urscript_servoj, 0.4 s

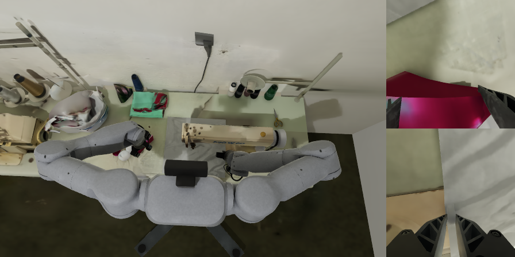R joints -14 -29 -51 -125 -66 19 38, 245 -178 17, 38 18 -91, 6 98 21, 9. L joints 26 -20 18 -113 12 23 -52, 258 269 24, 0 0 -100, -91 42 0, 83. Camera -17 -23 1211, 31 2 -95, 4 -100 -1
servoj([-0.2479, -0.4997, -0.8934, -2.1744, -1.1455, 0.3324, 0.6619]) # right
rq_move(228) # right
servoj([0.4598, -0.3537, 0.3149, -1.9665, 0.2070, 0.4004, -0.9161]) # left
rq_move(0) # left

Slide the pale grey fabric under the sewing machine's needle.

servoj([-0.2174, -0.4731, -0.9233, -2.1604, -1.1899, 0.2726, 0.6178]) # right
rq_move(255) # right
